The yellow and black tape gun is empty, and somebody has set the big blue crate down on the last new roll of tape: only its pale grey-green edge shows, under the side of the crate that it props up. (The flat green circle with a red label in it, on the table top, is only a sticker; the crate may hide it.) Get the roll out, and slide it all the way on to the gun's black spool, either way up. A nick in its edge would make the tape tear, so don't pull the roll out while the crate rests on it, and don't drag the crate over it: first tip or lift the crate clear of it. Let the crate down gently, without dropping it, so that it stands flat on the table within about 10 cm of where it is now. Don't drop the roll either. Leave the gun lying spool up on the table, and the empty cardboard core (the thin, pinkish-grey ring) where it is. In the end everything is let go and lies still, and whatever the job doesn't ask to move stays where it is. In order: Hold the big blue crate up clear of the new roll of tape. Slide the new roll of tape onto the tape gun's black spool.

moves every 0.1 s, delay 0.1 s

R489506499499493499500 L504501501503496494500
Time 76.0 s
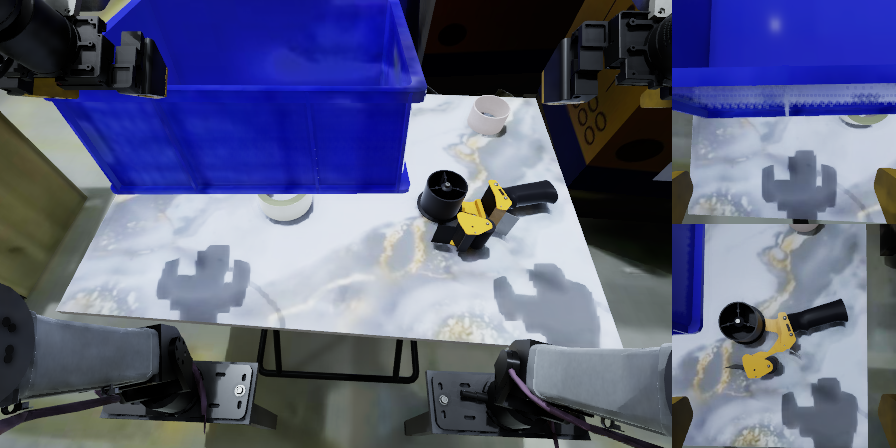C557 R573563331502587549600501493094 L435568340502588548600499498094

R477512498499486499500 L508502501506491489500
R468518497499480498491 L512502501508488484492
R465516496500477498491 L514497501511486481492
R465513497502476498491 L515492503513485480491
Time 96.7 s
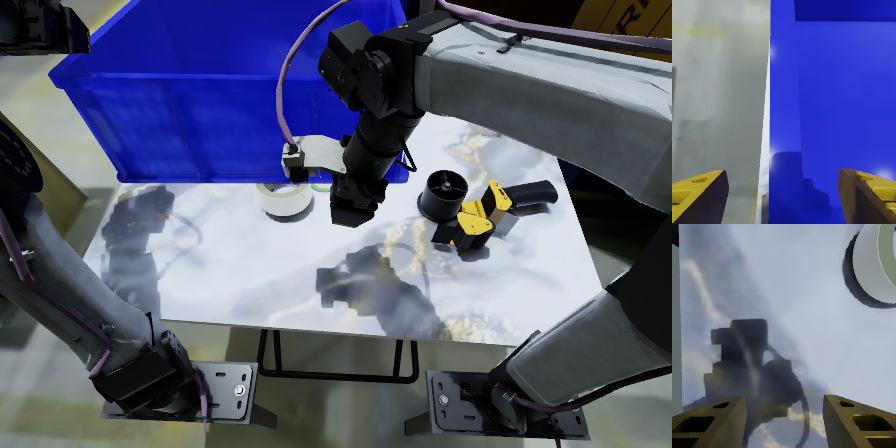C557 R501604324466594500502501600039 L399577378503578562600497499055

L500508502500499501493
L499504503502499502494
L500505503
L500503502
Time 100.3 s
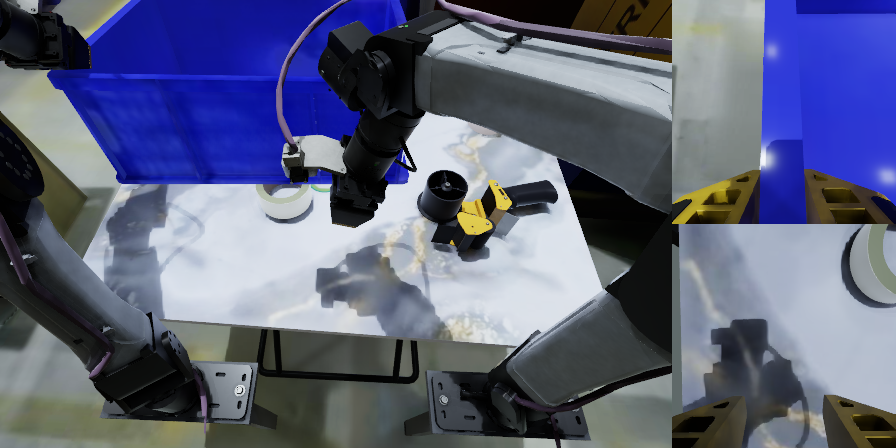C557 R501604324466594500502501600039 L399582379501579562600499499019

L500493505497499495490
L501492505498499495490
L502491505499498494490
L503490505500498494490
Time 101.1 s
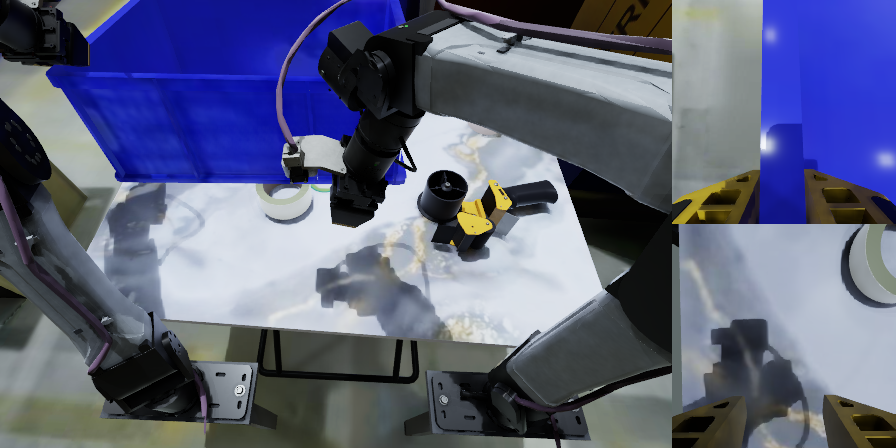C557 R501604324466594500502501600039 L398582380502583556600499498019

L503489505504498494490
L503490504504498495490
L503490504504498495490
L503490504504498495490
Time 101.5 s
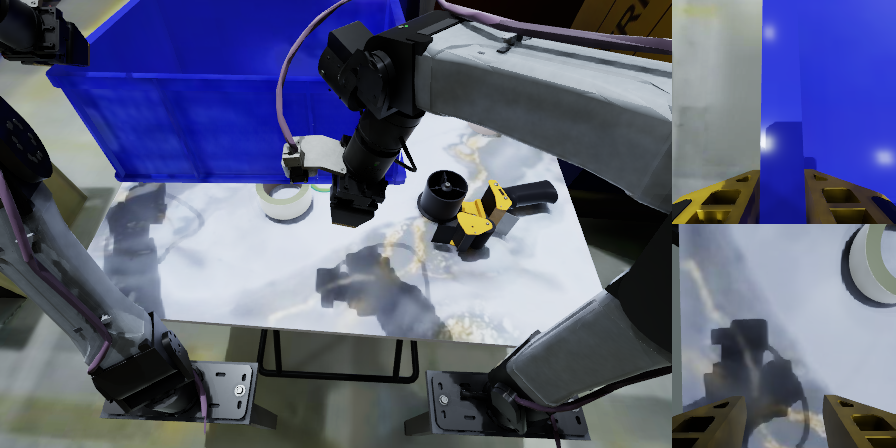C557 R501604324466594500502501600039 L398582380502584555600499498019

L503490504504498495490
L503490504505498496490
L503491504505498496490
L503491504505498496490
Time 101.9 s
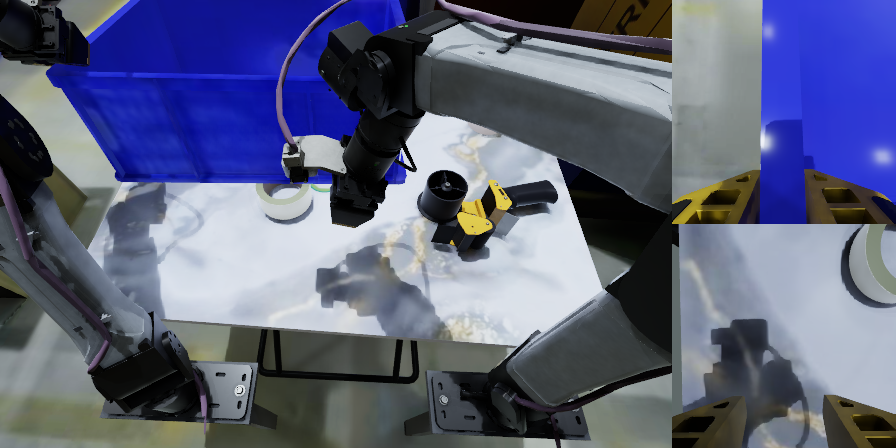C557 R501604324466594500502501600039 L398582380503584554600498499020

L503491504505499497490
L502491504505499498490
L501491504505500499490
L501492504504501500490
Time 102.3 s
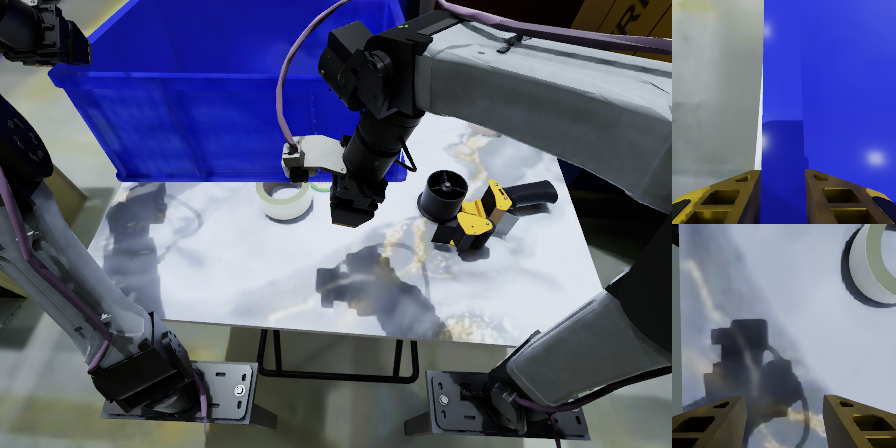C557 R501604324466594500502501600039 L399582380504584554600495501020

L501492504504501500490
L500492504504501501490
L500492504504502501490
L500492504504502501490
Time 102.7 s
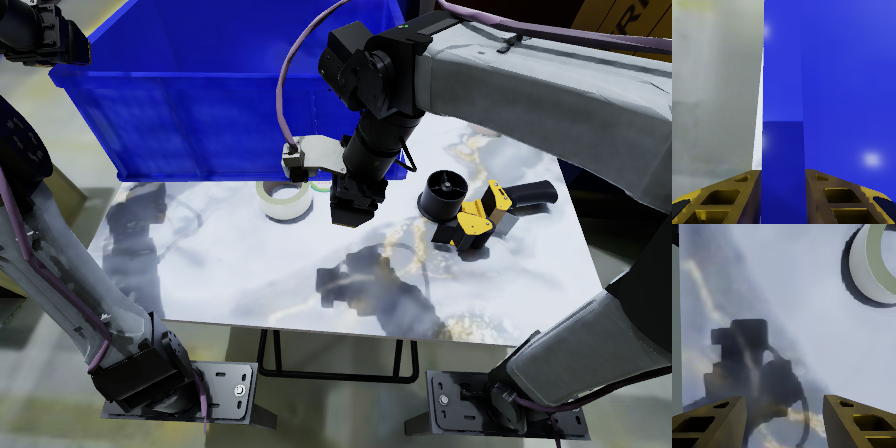C557 R501604324466594500502501600039 L399582380504584554600494502020

L500493504504502502490
L500493504504502502490
L500493504503502502490
L500493503503502502490
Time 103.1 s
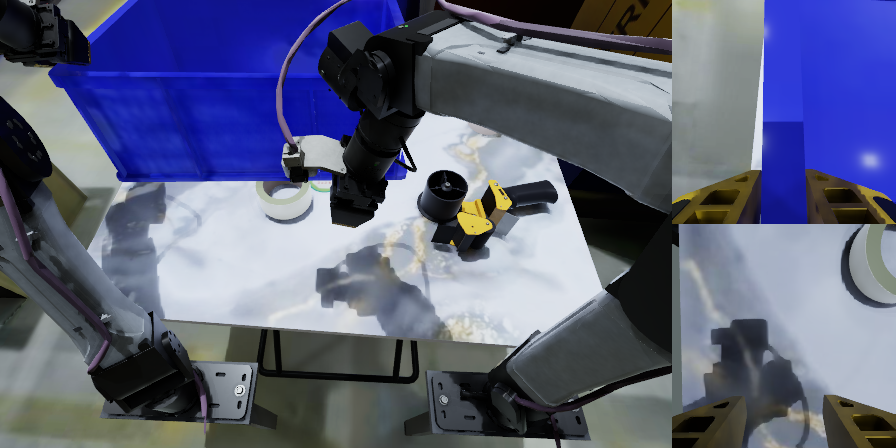C557 R501604324466594500502501600039 L399582380505584555600493502021

L500493503503502502490
L501493503503502502490
L501494503503502502490
L500494503503502502490
L500494503503502502490
L500494503503502502490
L500494503503502502490
L500494503503501502490
L501495502502501502490
L501495501
L501495501
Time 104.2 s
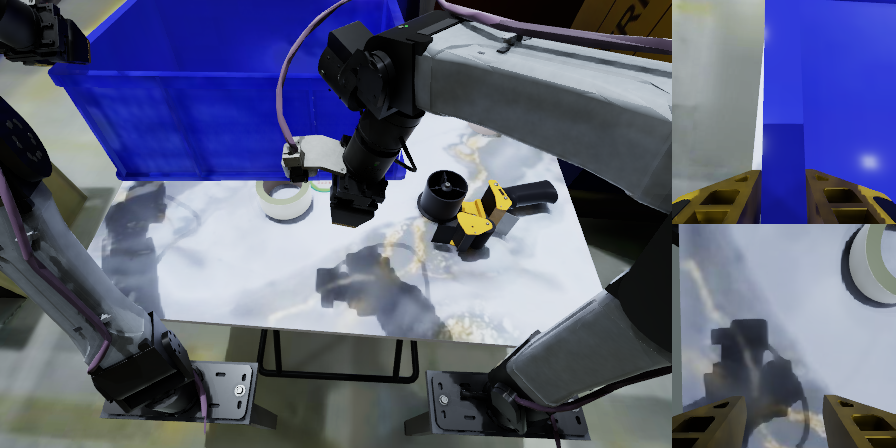C557 R501604324466594500502501600039 L399582381505583556600493502021

L501495500
L501496500
L501496500
L501496500
L501497499
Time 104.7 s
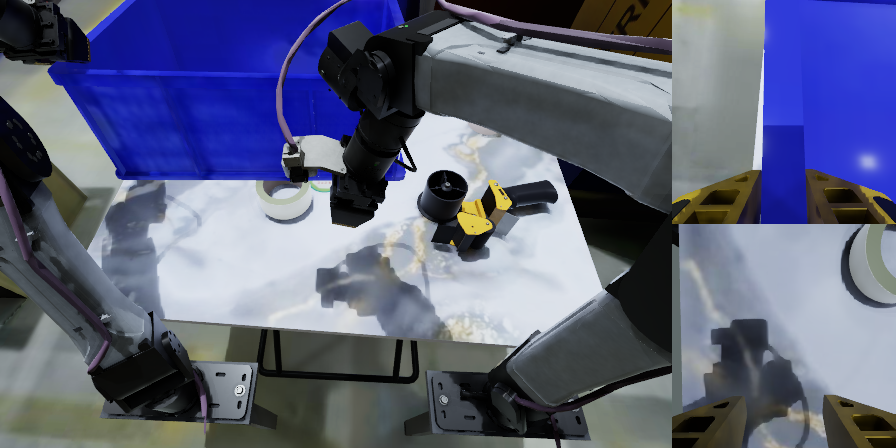C557 R501604324466594500502501600039 L399582381505582556600493501021

L500498499
L500498499
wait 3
R487504507505500500500 L500497500
R475509514509500500500 L500495500
R476509514508500500500 L500495500
R473512520510501500500 L500492500499500500490
